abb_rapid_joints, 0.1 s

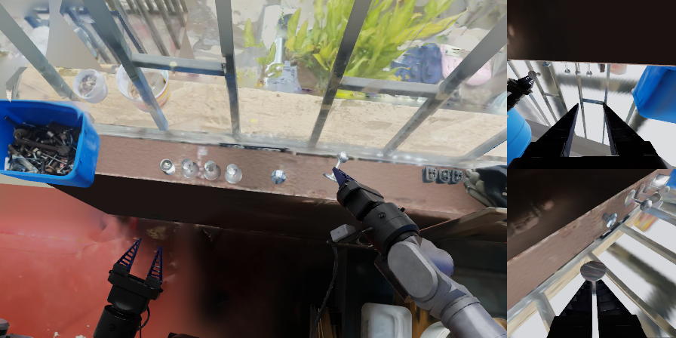R joints -81 -82 94 -102 40 -3 -86, 525 -182 94, 58 57 -59, -6 75 66, 9. L joints -7 55 -86 -110 -101 89 145, 273 197 39, 99 -13 10, 13 99 0, 49. Camera 240 -55 1071, 25 6 -97, 22 -97 0
T_ROB_R: MoveAbsJ [-80.8,-82.2,94.0,-102.4,40.3,-2.9,-85.7], vmax, fine, tool0;
T_ROB_R: g_MoveTo 8.7;
T_ROB_L: MoveAbsJ [-7.3,54.7,-86.4,-109.6,-100.8,88.7,144.8], vmax, fine, tool0;
T_ROB_L: g_MoveTo 48.7;

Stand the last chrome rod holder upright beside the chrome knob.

T_ROB_R: MoveAbsJ [-77.3,-78.7,97.5,-112.0,46.6,20.7,-94.2], vmax, fine, tool0;
T_ROB_R: g_MoveTo 0.0;
T_ROB_L: g_MoveTo 48.8;
